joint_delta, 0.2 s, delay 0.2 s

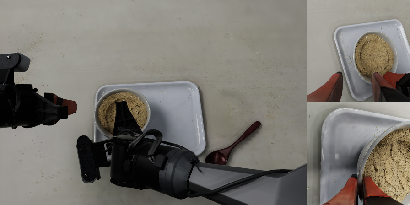R joints 64 114 -73 -30 41 -15, 252 58 54, 43 10 -90, 89 15 44, 6. L joints -2 81 -43 -51 45 45, 294 176 146, 37 -53 -76, -31 -84 44, 31. Camera 64 9 642, 42 -2 -91, -4 -100 0

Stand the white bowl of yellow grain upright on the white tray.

R501503504491512505495 L500500500500500500499
